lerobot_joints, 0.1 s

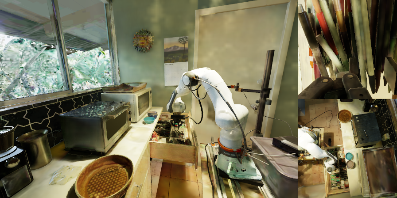R joints -32 33 -17 -118 19 150 19, 375 -446 -105, -1 0 -100, 99 14 -1, 34. Camera 202 768 495, 36 -91 -21, -93 -36 -4
{"j1.pos": -31.9, "j2.pos": 32.9, "j3.pos": -17.0, "j4.pos": -118.3, "j5.pos": 19.1, "j6.pos": 149.8, "j7.pos": 19.3, "grip.pos": 38}

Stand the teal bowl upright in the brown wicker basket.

{"j1.pos": -29.7, "j2.pos": 24.8, "j3.pos": -19.7, "j4.pos": -120.7, "j5.pos": 16.5, "j6.pos": 144.9, "j7.pos": 21.9, "grip.pos": 38}
